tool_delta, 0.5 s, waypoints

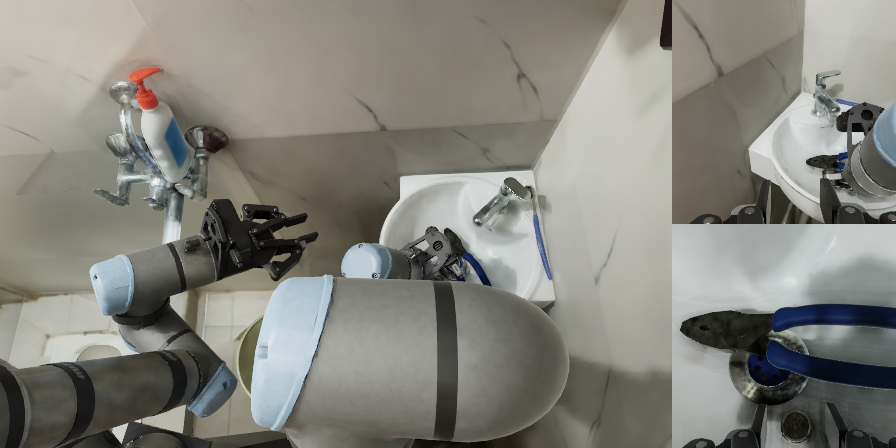R 104 976 265, 46 87 16, 46 -7 -89, 43. L -136 725 289, 79 45 42, 47 0 -88, 37. Camera 904, -11 92 37, 99 12 0

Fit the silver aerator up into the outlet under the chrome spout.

R496501504500500500501 L500500500500500500499
